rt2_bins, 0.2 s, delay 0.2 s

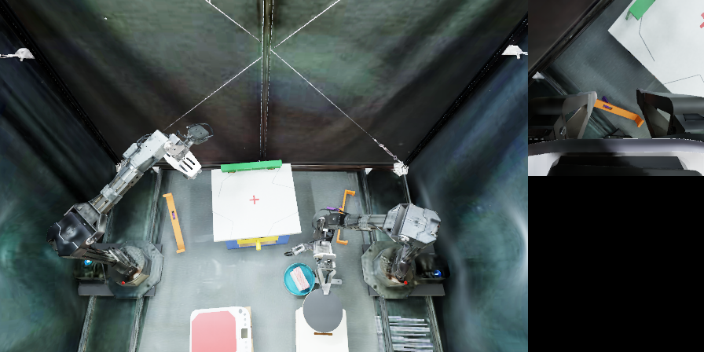R -93 -194 175, -99 12 -12, -11 3 99, 7. L 256 246 307, 13 -12 -98, -67 -75 0, 44. Camera -223 18 1238, 45 -2 -90, 0 -100 2

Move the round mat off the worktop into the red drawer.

0 126 128 123 129 129 130 255 128 128 128 128 128 128 72
